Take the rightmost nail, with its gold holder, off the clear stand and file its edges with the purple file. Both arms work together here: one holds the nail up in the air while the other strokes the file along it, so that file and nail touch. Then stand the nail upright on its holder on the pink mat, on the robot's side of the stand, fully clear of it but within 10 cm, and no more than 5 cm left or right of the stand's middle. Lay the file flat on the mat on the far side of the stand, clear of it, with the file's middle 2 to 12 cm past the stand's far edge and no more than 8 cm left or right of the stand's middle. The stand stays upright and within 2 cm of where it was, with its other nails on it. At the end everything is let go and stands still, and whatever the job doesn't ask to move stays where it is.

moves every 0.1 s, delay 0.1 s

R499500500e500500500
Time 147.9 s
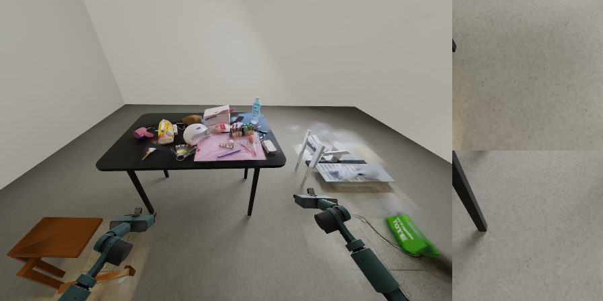C538 R605676376502568574600500497086e610640250 L398689356499568574600500501086e395644229 E500538

R496498501499501503500e499499503 L498501499
R492497501498503506500e499499505 L498501499
R487496500498505509500e498499506
R484494500497506511500e498498507
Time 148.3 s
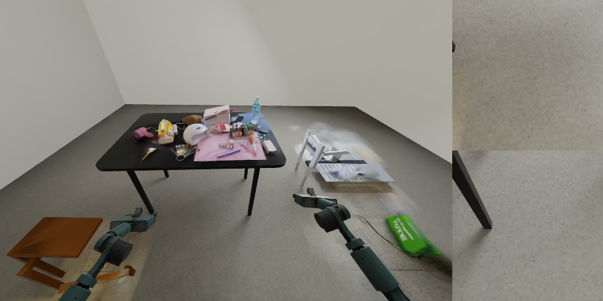C538 R604676375501569572600505493086e610639251 L399689356499568574600500501086e395644229 E500538

R480493500496506513500e498497510
R476491499495507514500e497497511
R473490497494508516500e497496512
R470488496493509517500e497496513
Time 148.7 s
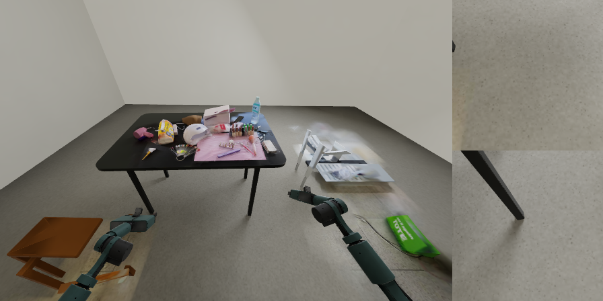C538 R595673374494574567595525481086e609638255 L399690356499568574600500501086e395644229 E500538

R468487493491509517500e496495514
R465485491490509518500e496495515
R464484488489510518500e496494515
R463484485488510517500e495494516
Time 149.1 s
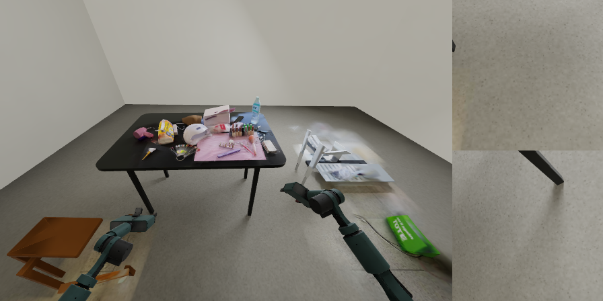C538 R580668370483580558581545462086e607636261 L398690356499568574600500501086e395644229 E500538

R463482483487510515500e495493516
R464481479486509514500e495492517
R465480477485509513500e495492517
R467480474484509511500e495491517
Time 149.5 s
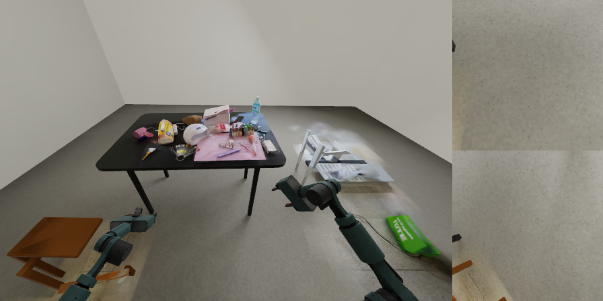C538 R565660361472585544561551440086e605633268 L398690356499568574600500501086e395644229 E500538

R470480472485508509500e496491516
R474481470485508507500e496491516
R478481469485507505500e495490516
R481481469485507502500e494489516
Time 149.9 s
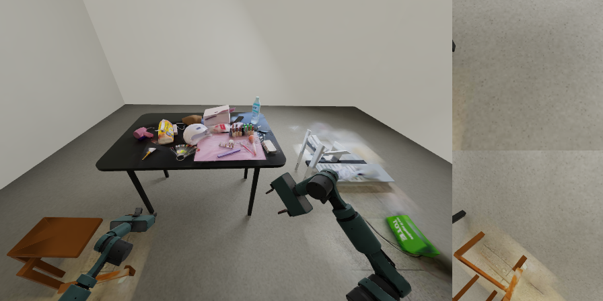C538 R554653350466589529546543422086e604630274 L398690356499568574600500501086e395644229 E500538

R486482468486507500500e495489516
R490483469487506499500e496490514
R494484471488506497500e495490513
R497485473490505496500e495490512
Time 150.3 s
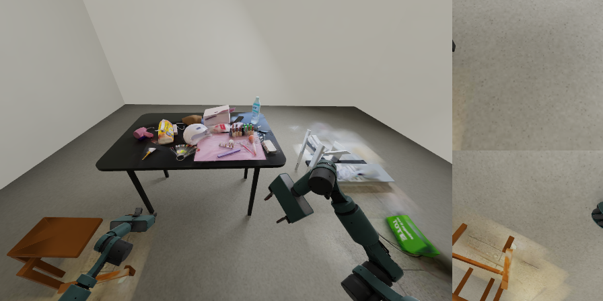C538 R548645334469594511534522409086e601625281 L398690356499568574600500501086e395644229 E500538

R499487476491505496500e496491511
R501487478492505495500e497491511
R503489481494504495500e497492509
R504491484495503495500e497493508
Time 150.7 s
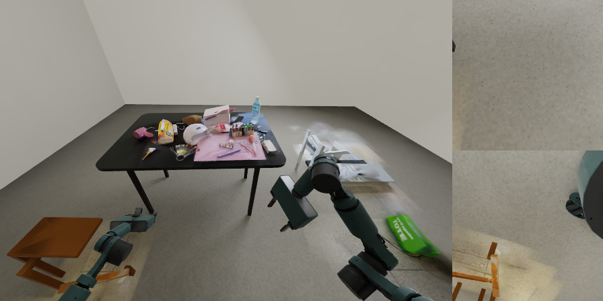C538 R548639324476597501527507404086e600622285 L398690356499568574600500501086e395644229 E500538

R503492487496503495500e497493507
R503493491497503496500e498495506
R502495494498501497500e498496504
R501497497e499498502
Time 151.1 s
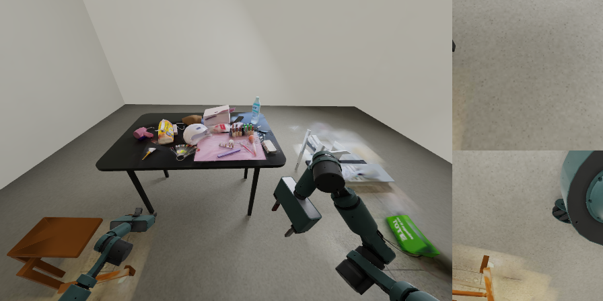C538 R550637319483598496523500403086e599619287 L398690356499568574600500501086e395644229 E500538

Re500499501
hold
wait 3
L507500503499501499500e502500504
L530499508497504497500e507501515
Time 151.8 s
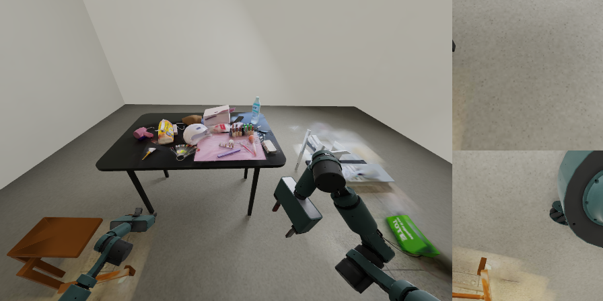C538 R550636318484599496523500403086e599619288 L399690356499568573600500501086e396644231 E500538

L560496514494509494500e515500527
L587489518492515492500e522498540
L609477516491520492500e527494550
L624463509491526493500e532488557
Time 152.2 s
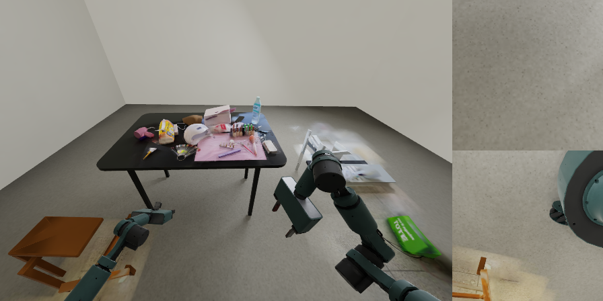C538 R550636318484599496523500403086e599619288 L428687362518574564598490484086e403642244 E500538

L630449498492532496500e535480561
L627439482493537500500e537472562
L612433470496539505500e537465559
L593434460499539509500e536460552
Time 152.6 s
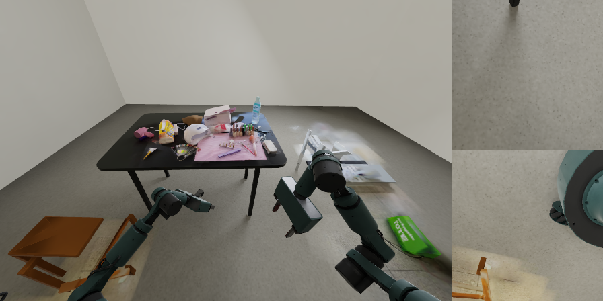C538 R550636318484599496523500403086e599619288 L483666357546581537578483440086e417633268 E500538

L570439455502537512500e533458545
L548448456503533513500e529459535
L531460462503527513500e524463527
L518471472503520511500e518471518
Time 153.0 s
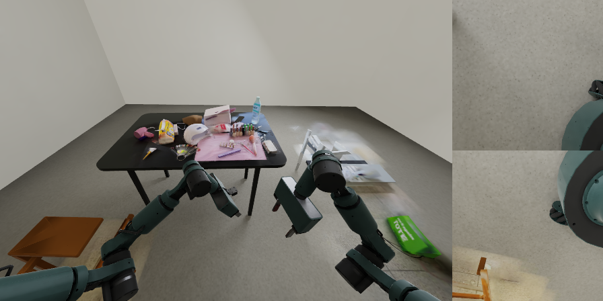C538 R550636318484599496523500403086e599619288 L511642338544589513539495408086e431617286 E500538

L508483484503511506500e510483509
L503493495502504502500e503494503
hold
hold
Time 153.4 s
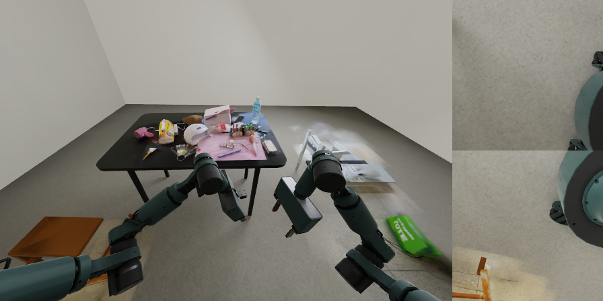C538 R550636318484599496523500403086e599619288 L514636332538592510525501403086e435610291 E500538

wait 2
B505499501
B509498502
B514496503
B517495504
B518494504
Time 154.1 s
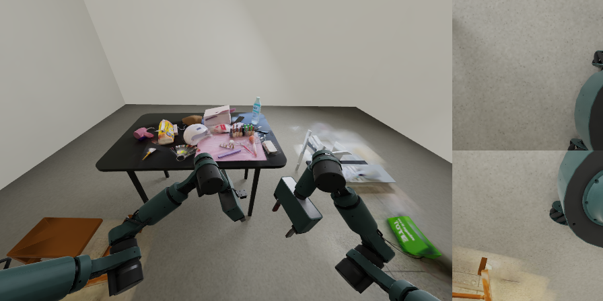C538 R550636319484599496523500403086e599619289 L514636332538592510525501403086e435610291 E500538

B518494504
B518494505
B518494505
B518494505
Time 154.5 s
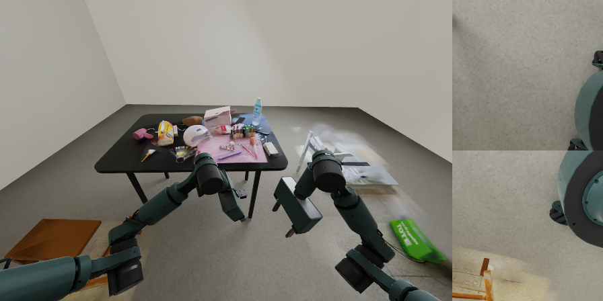C538 R549634321484599496524500403086e598617291 L513634335538592510525501403086e434608293 E500538

B518494505
B519494504
B518494504
B518494505
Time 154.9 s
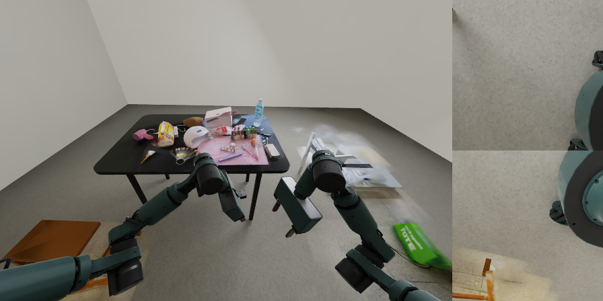C537 R549634319484599496522500402086e598617289 L514634333538592510524501403086e434608293 E500538

B518494505
B518494505
B519494505
B519494505
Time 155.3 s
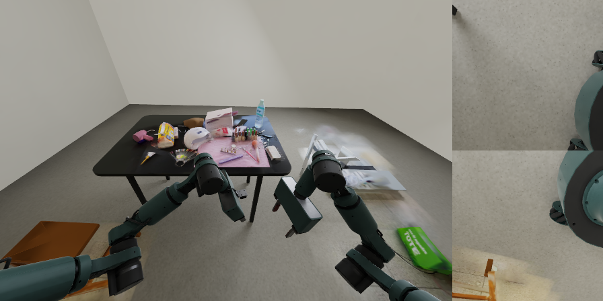C538 R549633320484599496523500403086e597616290 L513633334538592510524501403086e434607293 E500538

B518494505
B518494504
B518494504
B518494505
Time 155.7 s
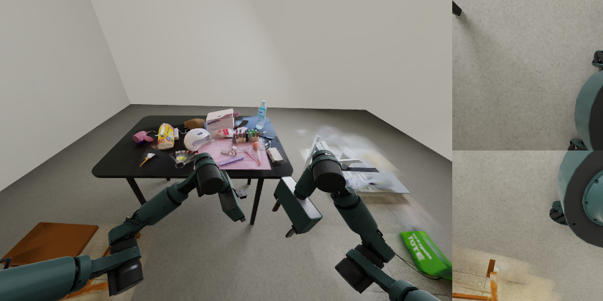C537 R549634321484599496523500403086e597617291 L513634334538592510525501403086e434608293 E500538

B518494505
B518494505
B518494505
B518494504
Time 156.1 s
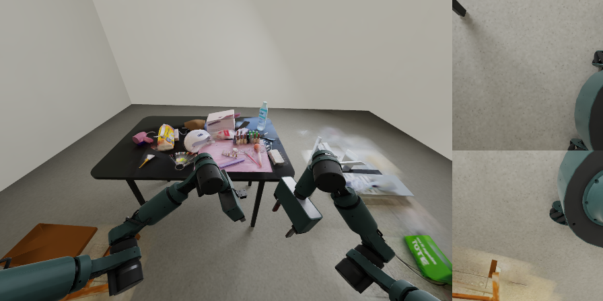C538 R549634320484599496523500403086e598617290 L513634333538592510524501403086e434608293 E500538

B518494505
B518494505
B518494505
B518494505
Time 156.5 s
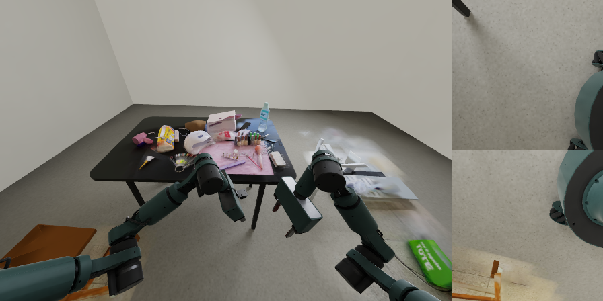C538 R552637321484599496525500403086e602620292 L516637335538592511526501403086e438611292 E500538

B518494504
B518494504
B519494505
B519494505
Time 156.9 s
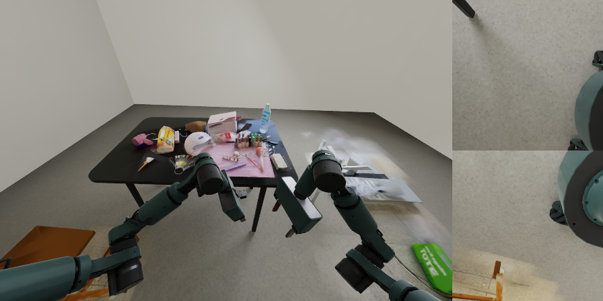C538 R549632320484599496523500403086e597615290 L513632334538592510525501403086e434606293 E500538

B519494505
B518494504
B518494504
B518494505
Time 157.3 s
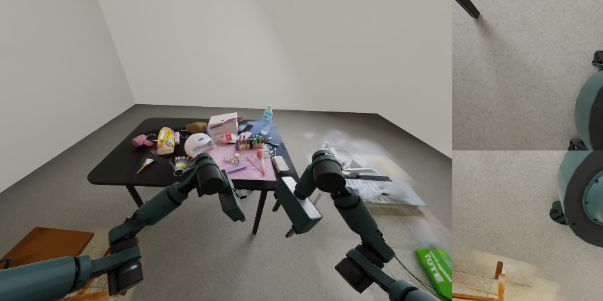C538 R550634319484599496523500403086e599617289 L514634333538592510525501403086e435608292 E500538

B518494505
B518494505
B518494505
B518494504
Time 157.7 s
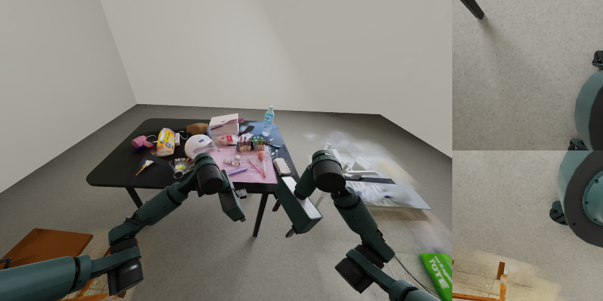C537 R549637324484599496523500403086e598620295 L513637338538592510525501403086e434611297 E500538

B518494504
B518494504
B518494505
B518494505
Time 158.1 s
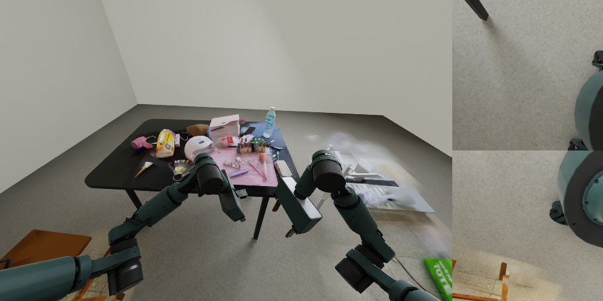C537 R549635322484599496523500403086e598618292 L513635335538592510525501403086e434609294 E500538

B518494505
B518494505
B518494505
B518494505
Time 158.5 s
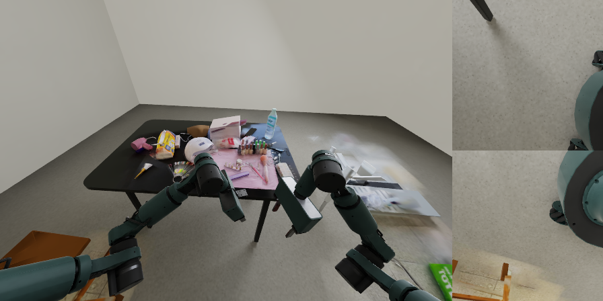C538 R548633319484599496522500403086e597615289 L512633333538592510524501403086e433607293 E500538

B518494504
B518494504
B518494504
B518494505
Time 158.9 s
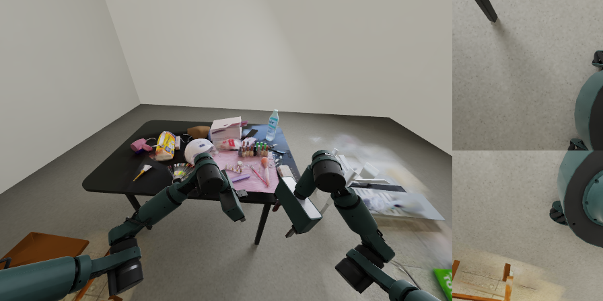C537 R551635322484599496524500403086e600618292 L515635335538592511526501403086e436609293 E500538

B518494505
B518494505
B518494505
B518494505
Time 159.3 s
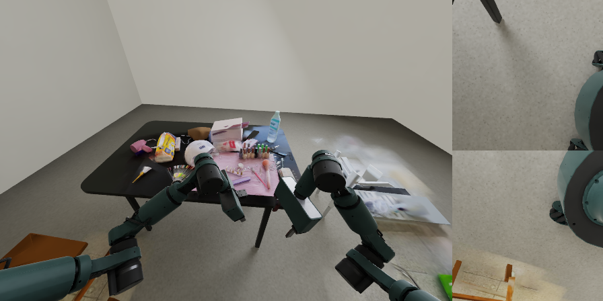C538 R546636315484599496522500403086e595619285 L510636329538592510524501403086e431610288 E500538

B518494505
B518494504
B518494504
B518494504
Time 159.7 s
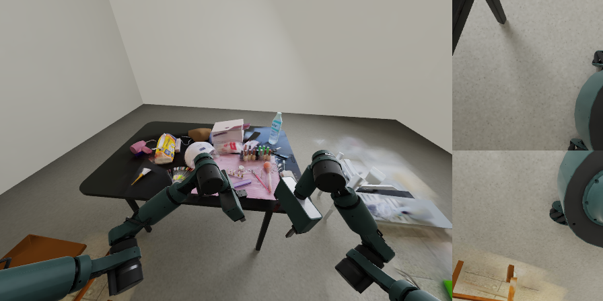C538 R550635317484599496523500403086e598618287 L514635331538592510524501403086e435609291 E500538

B518494505
B518494505
B518494505
B518494505
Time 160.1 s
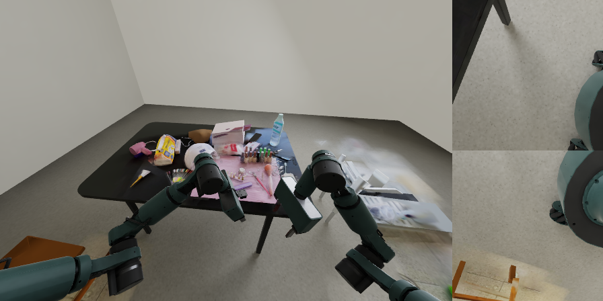C538 R551637319484599496524500403086e599620289 L515637332538592510525501403086e436611291 E500538

B518494505
B518494504
B518493505
B518493505
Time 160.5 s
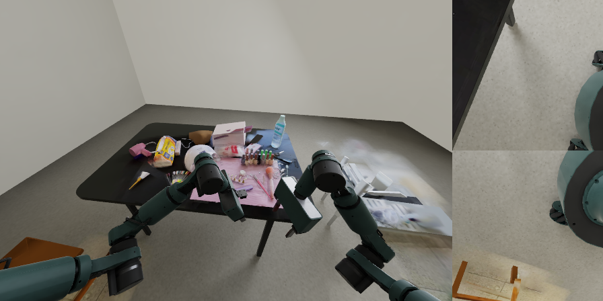C537 R548631326484599496523500403086e597614296 L512631340538592510525501403086e433605298 E500538

B518494504
B518494505
B518494505
B518494505
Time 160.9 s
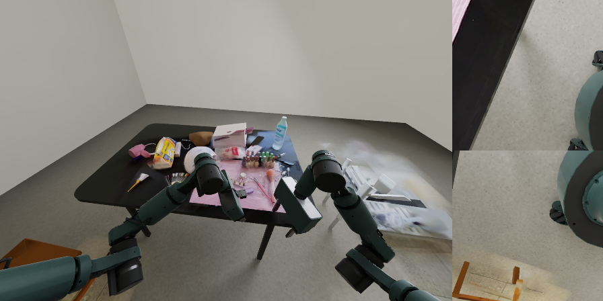C537 R546636319484599496523500403086e595619289 L510636332538592510524501403086e431610291 E500538

B518494505
B518494504
B518494504
B518494505
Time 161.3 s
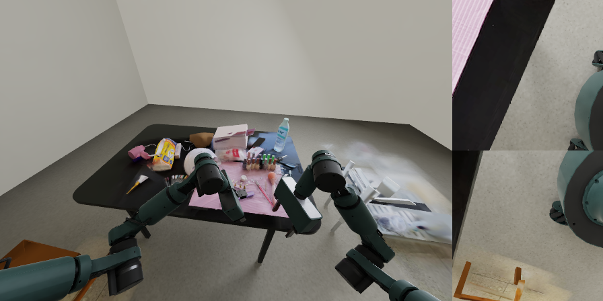C537 R549631321484599496525500403086e598613292 L513631334538592511526501403086e435605292 E500538

B518494505
B518494505
B518494505
B518494504
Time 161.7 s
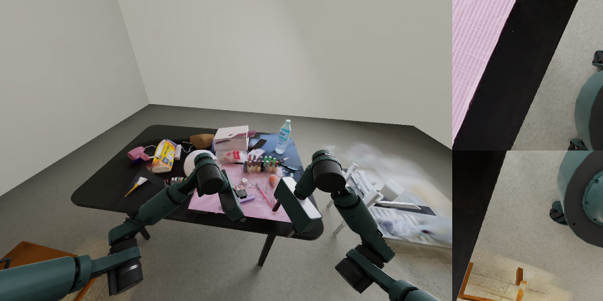C537 R549632323483599496522500402086e598615293 L514632337538592510524501403086e434606297 E500538

B518494504
B518494504
B518493505
B518493505
